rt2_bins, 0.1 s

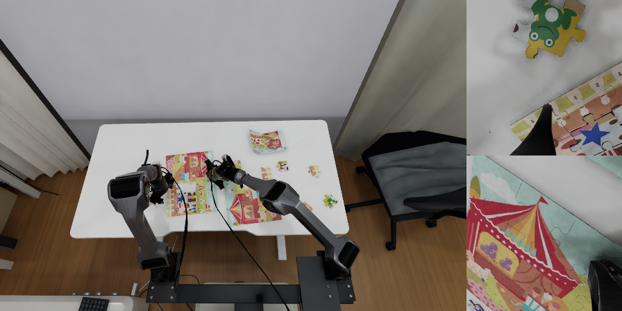R 395 163 16, 31 36 -88, -75 -47 -46, 0. L 294 354 51, 1 1 -100, 91 -41 0, 68. Camera -142 33 1144, 50 2 -87, -1 -100 -2

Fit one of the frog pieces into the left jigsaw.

0 128 128 128 128 128 128 255 128 138 127 128 127 115 81
